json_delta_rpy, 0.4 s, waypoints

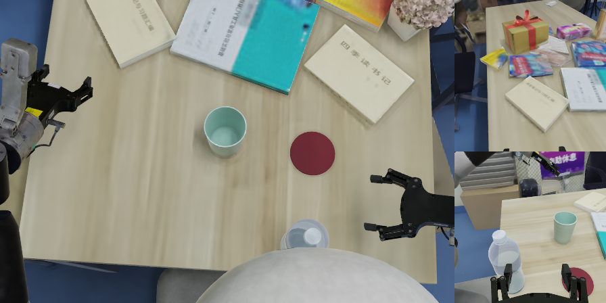R 270 -176 212, 14 94 -32, 99 -16 -5, 69. L 468 345 178, 80 -18 -58, -25 -97 -4, 69. Camera 121 51 1088, 25 1 -97, 4 -100 0

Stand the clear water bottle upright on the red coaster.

{"right": {"position": {"x": -43.1, "y": 25.8, "z": 8.8}, "rotation": {"roll": 3.0, "pitch": -3.5, "yaw": 18.8}}}
